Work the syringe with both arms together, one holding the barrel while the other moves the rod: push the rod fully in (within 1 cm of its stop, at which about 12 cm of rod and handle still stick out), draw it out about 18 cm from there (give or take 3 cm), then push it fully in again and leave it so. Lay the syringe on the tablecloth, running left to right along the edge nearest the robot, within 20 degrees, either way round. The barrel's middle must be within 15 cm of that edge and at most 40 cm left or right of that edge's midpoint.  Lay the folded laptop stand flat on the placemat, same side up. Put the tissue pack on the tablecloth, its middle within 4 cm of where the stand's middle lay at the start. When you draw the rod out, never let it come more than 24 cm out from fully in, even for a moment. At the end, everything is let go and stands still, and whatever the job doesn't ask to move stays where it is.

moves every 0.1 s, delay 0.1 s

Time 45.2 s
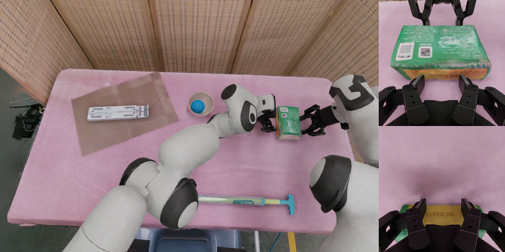C567 R626713341453588503490498400055e587602257 L598714346574567492489500401056e479636265

R470469500501500506500 L514471493
R470457499501500506500 L514458493
R470448498501500507500 L514446492
R469444495500499507500 L512441489
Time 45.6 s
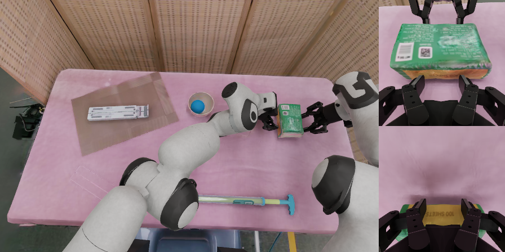C567 R627707343454589505489500401055e587599256 L598709347575566493490502401056e479634265

R467459492499498507500 L510454486
R466475490498498507500 L508469484497500501500
R465490489497497507500 L507483483496500501500
R465498489497497507500 L508491483496500501500
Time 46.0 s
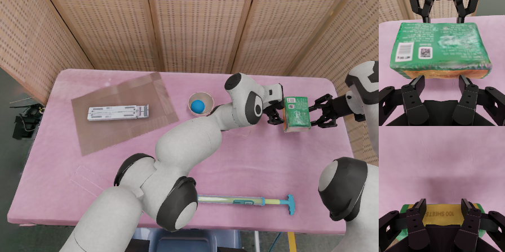C567 R627695344454589508488502401055e586593254 L599698348575566494490503401056e478627266

R466500490497497507500 L509493484497500501500
R467499491498497507500 L510491485497500501500
R468497492498497507500 L510488486
R468497493498497506500 L511487487
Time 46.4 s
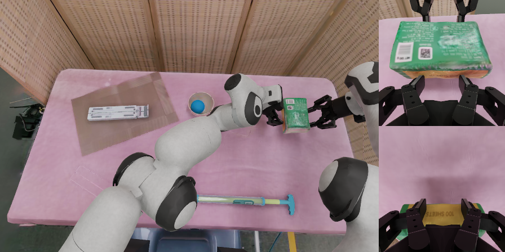C567 R626696343454588507488501401055e585592253 L599699347575566493490502401056e478626266

R468496494498497506500 L511487487
R468496494498497506500 L511487487
R455497487498497506500 L497486481
R441497481498497506500 L484486475
R429496476498497506500 L472485470
R434495478499498506500 L477482472
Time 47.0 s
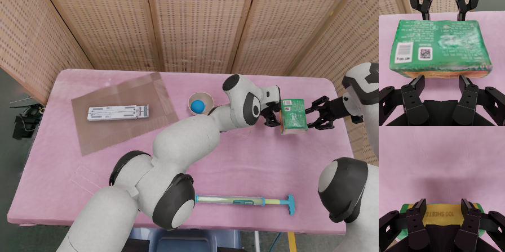C567 R623696342453588506488500401055e584591253 L595700346574567493490500401056e476622267

R430494475499498506500 L473481468
R428495472500498506500 L471481466
R425496469500498506500 L467481463
R435497474500499506500 L477482468
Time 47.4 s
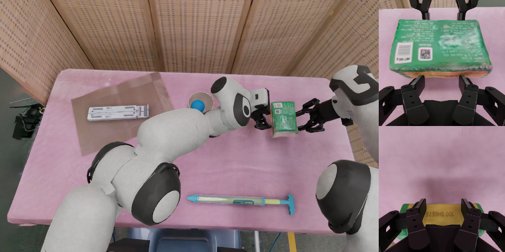C567 R614696339453588505489500401055e579584251 L586700343574567492489499401056e469611269

R445496478500499506500 L487482473
R443496478500499506500 L485481473
R437497476501499506500 L479482471
R428498474501499506500 L470483468
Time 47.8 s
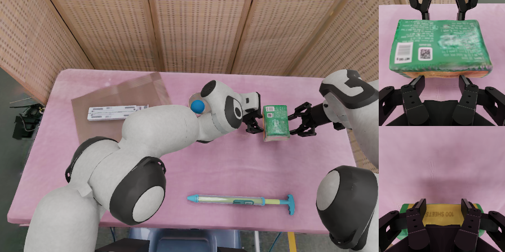C567 R605696335453588504489499401055e575579248 L577700339573567491489499401056e462603270

R433497477501499506500 L475483472
R431497476501499506500 L473483471
R430496475501500506500 L472483470
R426496472500500505500 L468483467
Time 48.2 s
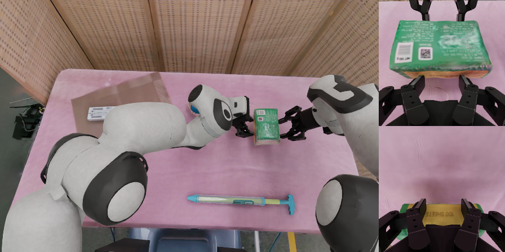C567 R593696330453588504490499401055e570573244 L565700334574567492490499401056e454595269

R435496475500500505500 L477484471
R433495475500500505500 L475485470
R432495474501500505500 L473485470
R428495472501500505500 L469486468
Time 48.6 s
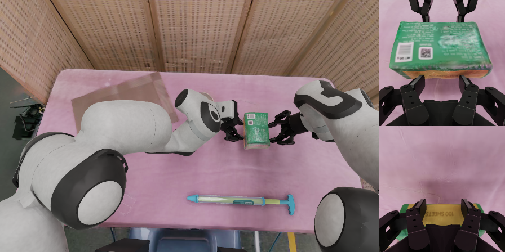C567 R582696326452588504490499401055e566569240 L554699330574567492490499401056e446588268

R436495475500499505500 L478486471
R434495474500499505500 L476487470
R433494473500499505500 L475487470
R429494471501500504500 L470487468
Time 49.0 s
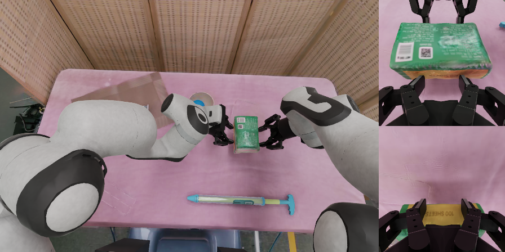C567 R571696322452588504490499401055e563565236 L543699325574567492490499400056e439583266

R437494475500500504500 L478488472
R435494474500500504500 L477488471
R434493472500500504500 L475487469
R430494470500499504500 L471487467
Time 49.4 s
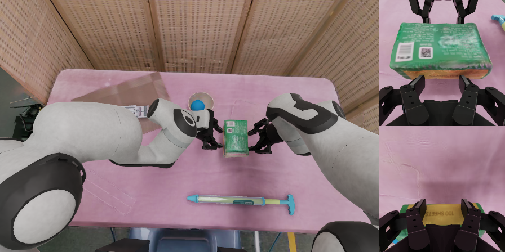C567 R561697318452588504490499401055e560563232 L533699322574567493491500400056e434578263

R438493473500499504500 L480487470
R437493473500499504500 L478487470
R436493472500500504500 L477487469
R432493470500500504500 L473487467499501497500
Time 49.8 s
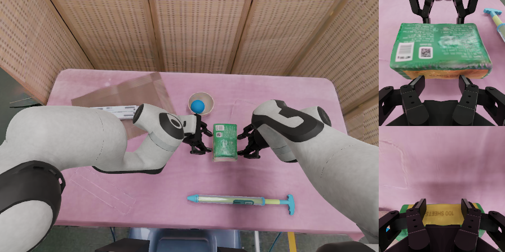C567 R548697313451587505490500401055e556560228 L520698317573568494491501400056e428573258

R440493473500499503500 L481488471499501497500
R439492472500499503500 L480488470498501498500
R437492472500499503500 L479488469
R433492470500499503500 L474488467498501498500
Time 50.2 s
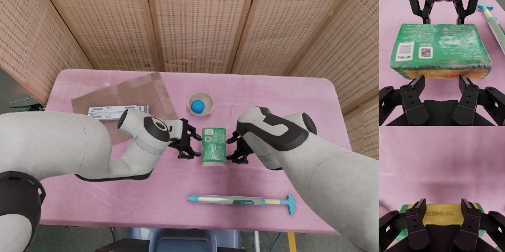C567 R538697309451587505489500401055e553559226 L510698313574567494491501400056e425569254

R442492474500499503500 L482488471499501497500
R440492473500499503500 L481488470499501497500
R439492472500499503500 L480489470498501497500
R434493470499500503500 L475489468498501498500
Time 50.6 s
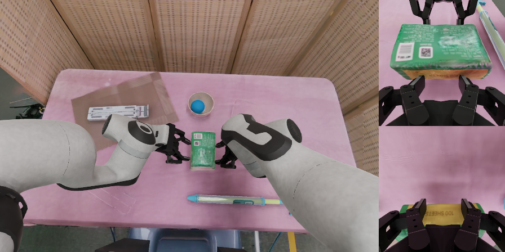C567 R526697304451587505489500401055e550557222 L498698308573568494491501400056e423564247

R442492474499499503500 L483490471498501498500
R440492473500499503500 L481490471498501498500
R439491472500499503500 L480490470498501497500
R434491470500499503500 L475491468498502497500
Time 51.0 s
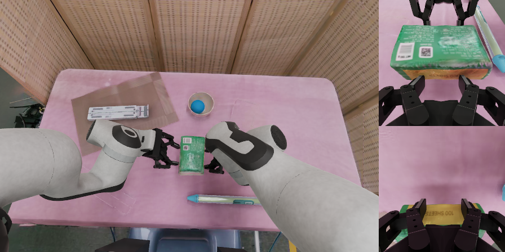C567 R515698300451587505489500401055e547556220 L487697304573568494491501400056e422561241

R442490474500499503500 L483491472498502497500
R441490473499499503500 L481492471498502498500
R439490472499499504500 L480492471498502498500
R435490470499499504500 L475492468498502498500
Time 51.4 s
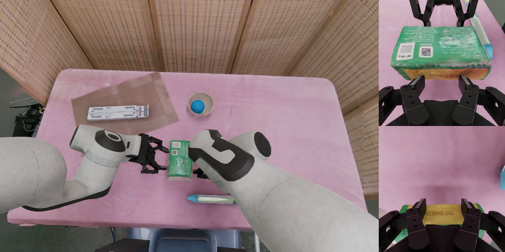C567 R504698296451587505489500401055e544556219 L477697299574568495491502400056e421558236

R443490474500499504500 L483492472498502497500
R441490473500499503500 L481493471498502497500
R439490472500499503500 L479493471498502497500
R435490471499499503500 L475493469498502497500
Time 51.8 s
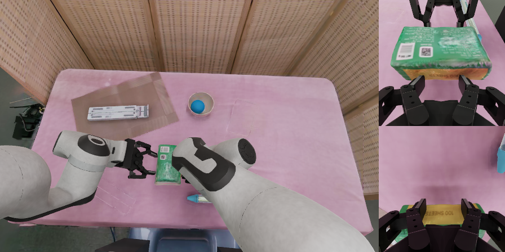C567 R493698291451587505489500401055e541556218 L466697295573568495491502400056e421557232

R443490475499499503500 L483493473497501497500
R441491474499499503500 L482494472497501498500
R439492475500499504500 L479494472498501498500
R434492473500499504500 L474494471498501498500
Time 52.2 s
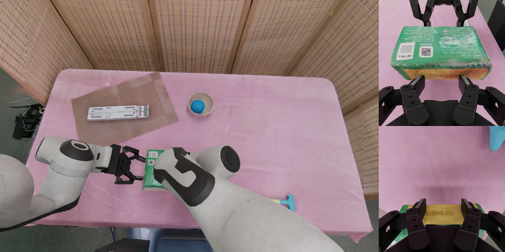C567 R482697286452587505489500401055e538556216 L455697290573568494490501400056e420555229

R441493478500499504500 L482494475498500497500
R440494478499499504500 L480494475498500497500
R438496477499499503500 L479494474498500497500
R433497476499499503500 L475494472498501497500
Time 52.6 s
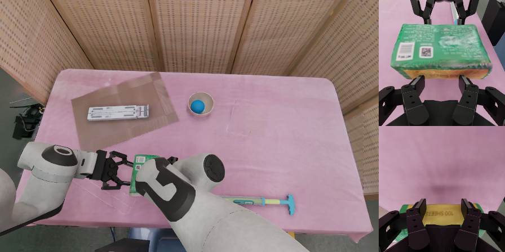C567 R472696281451587506489501401055e535556215 L444697285573568494490501400056e418555226

R442498479499499503500 L483494476498501497500
R441501479499499503500 L482497475498500497500
R440505478499499504500 L481500474498500496500
R439507477499499504500 L480502474498501496500
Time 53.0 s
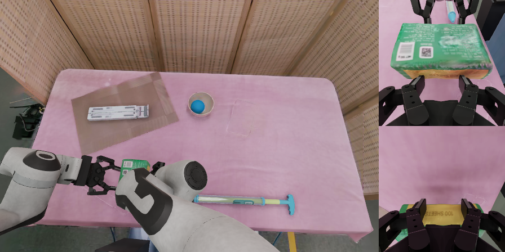C567 R460696277451587506489501401055e531558216 L433697281572569494490501400056e416555225

R444517480499499503500 L486512476498501496500
R453524484499498503500 L494520481498500495500
R463521490499498503500 L504519486498500494500
R470522494500498503500 L511523491498501495500
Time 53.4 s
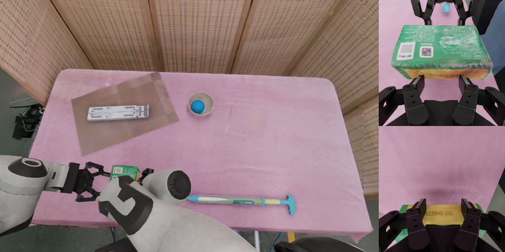C567 R451701272451587505488500401055e526561221 L424700276572569494491502400056e412555225

R473520497500498503500 L513524494498501496500
R474517498501498503500 L514524495498501496500
R475514498501498504500 L514522495498501496500
R475508498501498504500 L514518495498501496500
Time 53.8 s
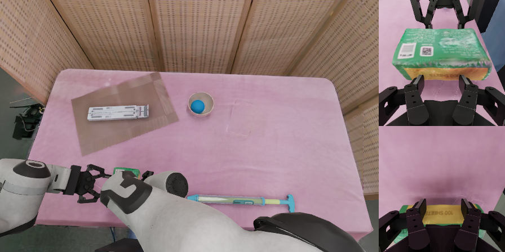C567 R450708271452587504488498401055e523565227 L423705276573568494491502400056e407558229

R475505498501498504500 L514515494498501497500
R475504498501498504500 L514514494498501497500
R475503498501497504500 L514513494498501497500
R475504498501497504500 L514514494498500497500
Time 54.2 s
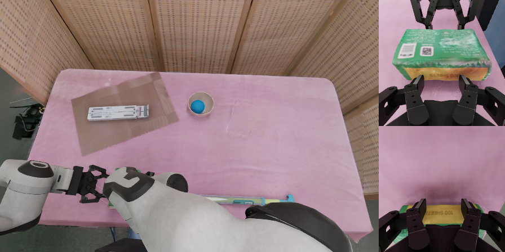C567 R450712271452587504488498401055e521568230 L423709276573568494490502400056e403560232

R475504498501498504500 L514515494498500497500
R475502497501498504500 L514512494498500497500
R475500497502498504500 L514509494498501497500
R476499497501497503500 L515507493498501498500
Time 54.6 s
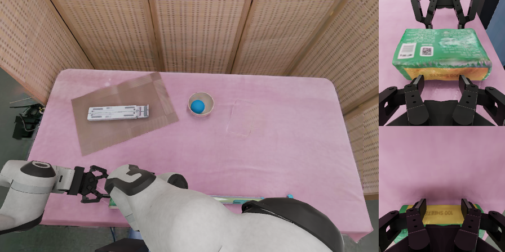C567 R450714272451587505488498401055e521569231 L423711276574568494491502400056e401562233

R476498497501497503500 L515506493498501498500
R476498497501497503500 L515505493498501498500
R476498497501497503500 L515505493498501498500
R476498497501497503500 L515505493498501498500
R476498497501497503500 L515505493498501498500
R483499496501497503500 L509503494498501497500
R489499495501497503500 L502501495498501497500
R499499494501498503500 L491493497498501497530
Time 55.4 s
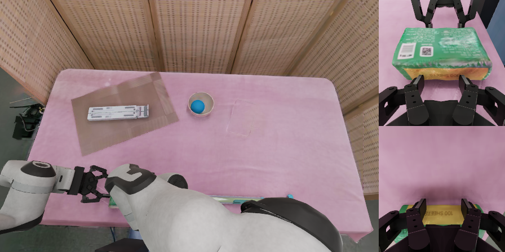C567 R450714272451587505488499401055e520569231 L422712276573568494490502400056e401562234

R509500493500498503500 L481484499498501497530
R517486493500498503530 L477458499498500498527
R525472493500499502530 L476435498497498499518
R527450493500499501527 L480427496497498501509
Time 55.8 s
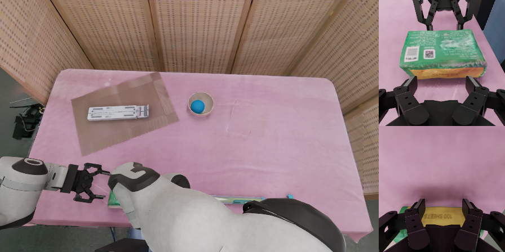C567 R451713271450586505489499401062e522568230 L418707277575565492488502401081e401561232

R526430493500499501518 L484428494498498502500
R522428491500500501510 L490444491498498503500
R522433487 L494460490497497502500
R521451485 L498478489497497501500
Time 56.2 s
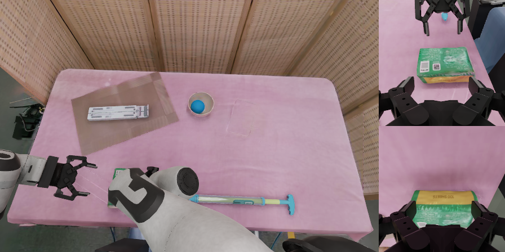C567 R455698273448585504490499400085e529559219 L413688279575566492487503401085e411555223

R520467486 L500490488497497500500
R517483488 L501496488497497500500
R514493491 L502498488497498500500
R511498493 L502498488497498500500
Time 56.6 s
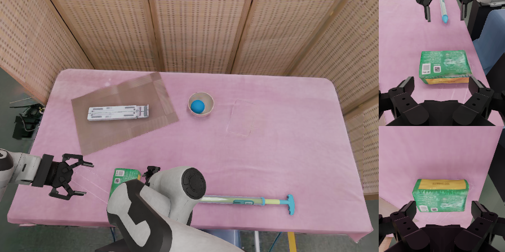C567 R457687271448585505490500401085e535554207 L412685279574566493488503401085e414554220

R509500494 L502498489497498500500
R507499495 L501497490497498500500
R506498496 L501497493
R504497497 L500497496
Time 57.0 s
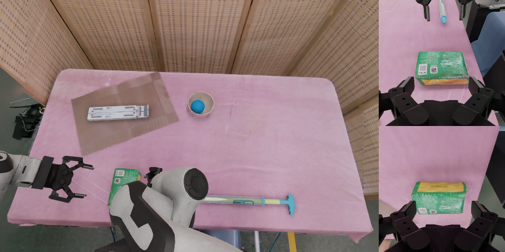C567 R459688270449586504490499401085e536554205 L413685277575566492489500401085e414554219

R502497498 L500498499
R500498499
hold
hold
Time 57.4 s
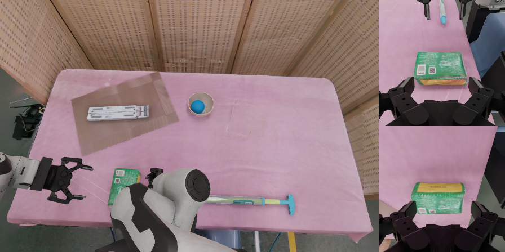C567 R460687269449586504490499401085e537553204 L413684276575566492490500401085e416553218

hold
hold
hold
hold
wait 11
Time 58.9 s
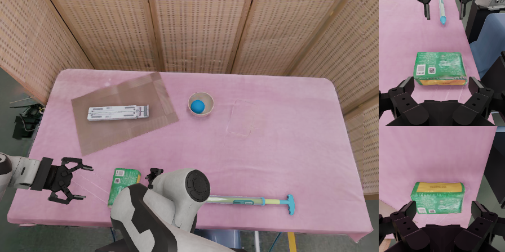C567 R460687269449586504490499401085e537553203 L413684276575566492490499401085e415553218

hold
hold
hold
hold
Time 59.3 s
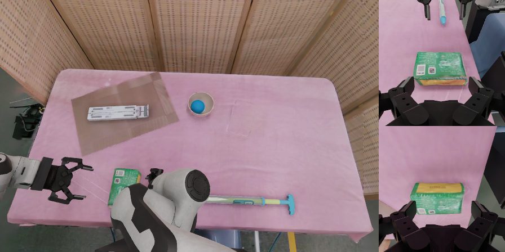C567 R460687269449586504490499401085e536553204 L413684276575566492490499401085e415553218

hold
hold
hold
hold
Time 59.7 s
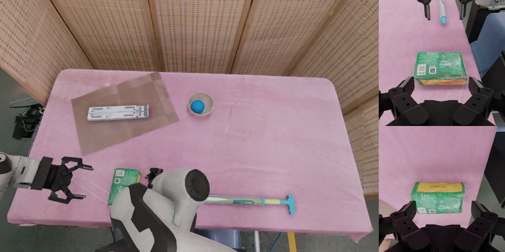C567 R460687269449586504490499401085e536553204 L413684276575566492490500401085e415553218

hold
hold
hold
hold
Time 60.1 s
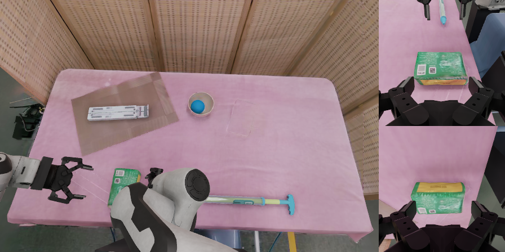C567 R460687269449586504490499401085e536553204 L413684276575566492490499401085e415553219

done
